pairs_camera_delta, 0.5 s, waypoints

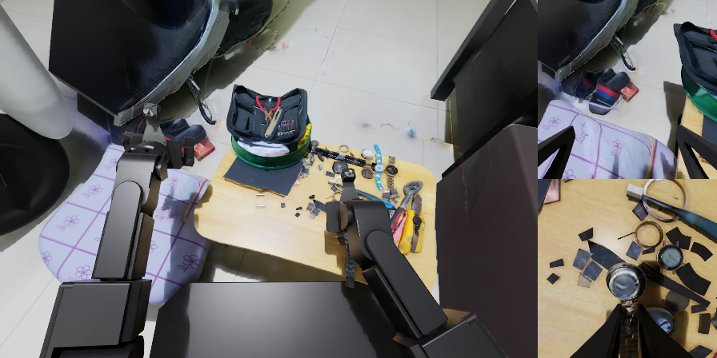R 178 96 606, 1 17 99, 100 0 -1, 16. L -251 -93 593, -10 -45 89, 99 6 14, 99. Base. Camera 626, 0 -51 -86

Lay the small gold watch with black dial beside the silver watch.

R: position x=-20 y=+50 z=-20 rotation rx=-0.7 ry=-1.0 rz=-2.8 grip=-16 | L: position x=+0 y=+0 z=+0
